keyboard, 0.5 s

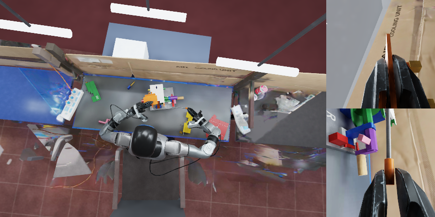R 167 1139 169, -68 19 71, 12 -92 36, 10. L -65 1046 196, 89 -30 34, 28 96 10, 4. Camera 1270, 0 99 15, 100 0 0

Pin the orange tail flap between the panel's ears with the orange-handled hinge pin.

R> a15 f5 w18 i10 q4 l3 x10 L> d32 f34 s33 k2 e1 j7 x4
